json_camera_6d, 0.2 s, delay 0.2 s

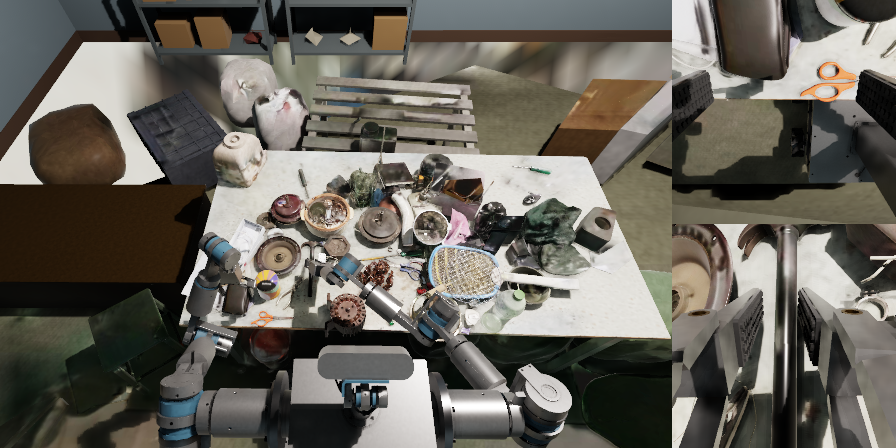R -96 152 1514, -27 -7 96, 94 17 28, 26. L -343 247 1313, 1 56 83, 100 1 -1, 93. Camera 1372, -1 -56 -83
{"right": {"position": [-0.096, 0.152, 1.514], "rotation": [0.182, -0.983, -0.025, 0.945, 0.168, 0.282], "gripper": 0.026}, "left": {"position": [-0.343, 0.247, 1.313], "rotation": [0.019, -0.832, 0.555, 1.000, 0.013, -0.015], "gripper": 0.093}}

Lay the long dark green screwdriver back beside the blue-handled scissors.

{"right": {"position": [-0.079, 0.127, 1.478], "rotation": [0.044, -0.998, -0.041, 0.951, 0.029, 0.307], "gripper": 0.016}, "left": {"position": [-0.344, 0.247, 1.313], "rotation": [0.019, -0.831, 0.555, 1.000, 0.013, -0.014], "gripper": 0.093}}
